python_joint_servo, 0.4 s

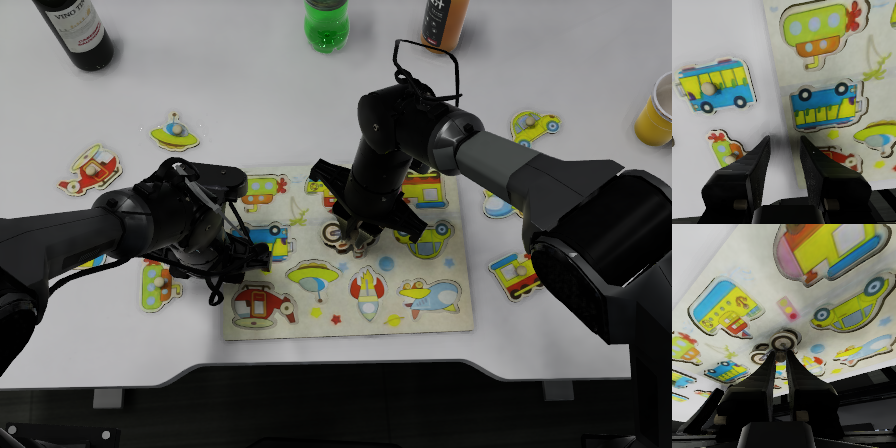R joints 39 125 -83 18 59 61, 276 -23 33, -23 17 -96, -55 -83 -2, 12. L joints -36 105 -47 2 35 -29, 235 146 18, 0 0 -100, -13 -99 0, 35. Camera 5 1 853, 32 0 -95, 0 -100 0
right.servo_j([0.686, 2.185, -1.456, 0.307, 1.036, 1.060])
right.gripper.move(0.012)
left.servo_j([-0.622, 1.831, -0.823, 0.037, 0.605, -0.501])
left.gripper.move(0.035)

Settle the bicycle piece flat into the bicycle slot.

right.servo_j([0.690, 2.197, -1.461, 0.294, 1.037, 1.061])
right.gripper.move(0.000)
left.servo_j([-0.614, 1.860, -0.813, 0.032, 0.591, -0.498])
left.gripper.move(0.034)
